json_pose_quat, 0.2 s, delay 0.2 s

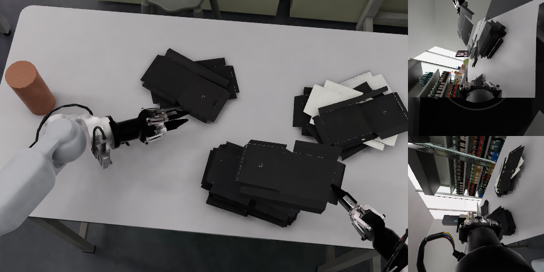R 421 -274 204, 71 68 -17, -3 -21 -98, 1. L 597 56 49, 48 -83 -29, -37 10 -92, 25. Camera 141 -54 1117, 36 5 -93, 14 -99 0
{"right": {"position": [0.421, -0.274, 0.204], "rotation": [0.575, -0.721, 0.255, -0.290], "gripper": 0.001}, "left": {"position": [0.597, 0.056, 0.049], "rotation": [0.073, -0.311, 0.739, -0.593], "gripper": 0.025}}

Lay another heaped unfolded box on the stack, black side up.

{"right": {"position": [0.422, -0.274, 0.205], "rotation": [0.577, -0.719, 0.255, -0.292], "gripper": 0.000}, "left": {"position": [0.599, 0.055, 0.037], "rotation": [0.090, -0.289, 0.746, -0.593], "gripper": 0.023}}
